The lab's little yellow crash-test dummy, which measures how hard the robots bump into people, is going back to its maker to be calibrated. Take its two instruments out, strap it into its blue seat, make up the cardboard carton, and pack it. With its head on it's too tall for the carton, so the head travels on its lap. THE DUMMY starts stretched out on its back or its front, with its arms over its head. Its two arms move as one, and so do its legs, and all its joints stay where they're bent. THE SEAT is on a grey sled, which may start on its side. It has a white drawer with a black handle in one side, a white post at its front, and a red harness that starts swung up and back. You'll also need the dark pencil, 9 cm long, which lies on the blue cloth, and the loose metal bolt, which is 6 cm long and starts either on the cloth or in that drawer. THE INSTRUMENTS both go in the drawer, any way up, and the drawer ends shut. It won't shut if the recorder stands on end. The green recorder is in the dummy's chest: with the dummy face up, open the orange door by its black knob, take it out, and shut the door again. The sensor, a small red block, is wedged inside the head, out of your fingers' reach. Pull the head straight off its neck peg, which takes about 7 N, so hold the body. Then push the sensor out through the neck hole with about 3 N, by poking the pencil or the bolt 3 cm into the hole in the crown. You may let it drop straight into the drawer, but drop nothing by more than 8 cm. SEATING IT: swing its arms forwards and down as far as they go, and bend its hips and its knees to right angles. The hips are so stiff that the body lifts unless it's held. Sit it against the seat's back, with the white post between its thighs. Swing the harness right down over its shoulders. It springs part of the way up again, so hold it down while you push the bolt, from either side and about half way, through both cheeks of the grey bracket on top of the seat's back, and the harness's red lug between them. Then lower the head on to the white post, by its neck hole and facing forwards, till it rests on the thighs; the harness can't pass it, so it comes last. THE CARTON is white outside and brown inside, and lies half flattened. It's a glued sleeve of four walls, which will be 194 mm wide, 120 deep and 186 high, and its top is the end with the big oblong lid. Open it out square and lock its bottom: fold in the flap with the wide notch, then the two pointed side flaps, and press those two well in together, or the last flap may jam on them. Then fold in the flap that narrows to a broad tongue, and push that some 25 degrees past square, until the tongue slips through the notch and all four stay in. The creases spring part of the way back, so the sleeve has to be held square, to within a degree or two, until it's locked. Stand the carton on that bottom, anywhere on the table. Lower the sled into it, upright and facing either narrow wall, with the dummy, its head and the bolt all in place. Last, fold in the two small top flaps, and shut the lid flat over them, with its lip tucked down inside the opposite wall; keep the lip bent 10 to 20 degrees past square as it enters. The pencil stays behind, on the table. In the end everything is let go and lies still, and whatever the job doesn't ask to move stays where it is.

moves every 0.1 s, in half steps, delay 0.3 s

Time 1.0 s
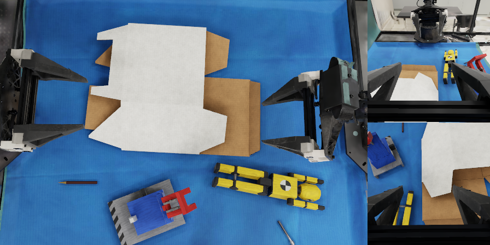C578 R542650279421562501509510599068 L467621283600507498498500400067

R496544469489496463500
R500540467489496463500
R503538465488496461500
R507536463488494461500
R509534463489494463500
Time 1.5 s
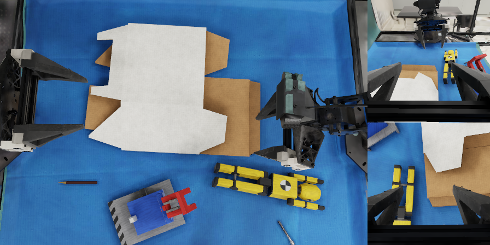C578 R543663274445584496514514598068 L467621283600507498498500400067

R510530462489494463500
R511530459489494463500
R513526458489494463500
R517524456487492464500
R509510469491494478500
